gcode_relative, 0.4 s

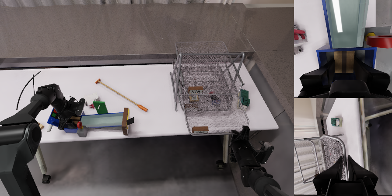R 281 -391 103, 83 -24 -50, -49 10 -87, 12. L 411 322 27, -1 -10 -100, -99 14 0, 42. Camera 7 -2 773, 57 -4 -82, -4 -100 1

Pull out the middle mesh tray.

T1 G91 G1 X1.3 Y-0.2 Z0.8 A-0.1 B0.0 C0.2 S32.0
T2 G91 G1 X0.0 Y0.0 Z0.0 A0.0 B0.0 C0.0 S34.7
